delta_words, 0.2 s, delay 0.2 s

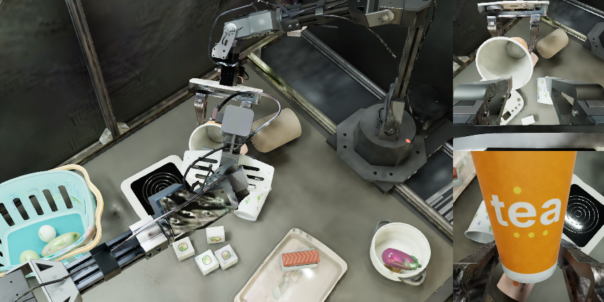R -19 947 656, -14 75 -65, -98 -1 20, 60. L 2 853 535, 6 68 73, 98 9 -16, 43. Camera 1099, 0 84 54, 100 0 0

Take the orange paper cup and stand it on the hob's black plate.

R right 3 up 1 near 1 cw 1 close 11 L right 2 up 14 near 1 tipaway 1 tipright 1 close 1
